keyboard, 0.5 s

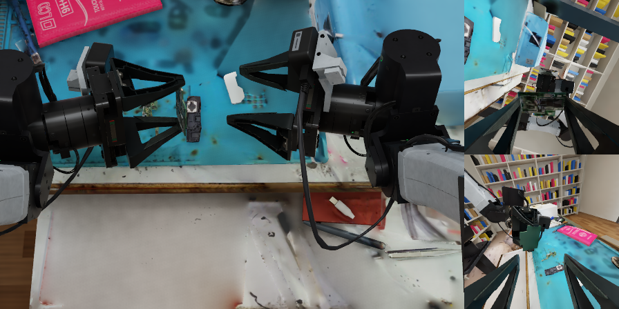R 40 707 334, -98 12 19, 20 15 97, 67. L -43 716 327, 96 11 28, 0 -93 36, 66. Camera 858, 3 94 35, 100 -3 0

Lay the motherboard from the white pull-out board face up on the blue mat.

R> d1 f21 w24 k3 e5 l27 L> a56 f27 w11 k29 q24 j13 x10
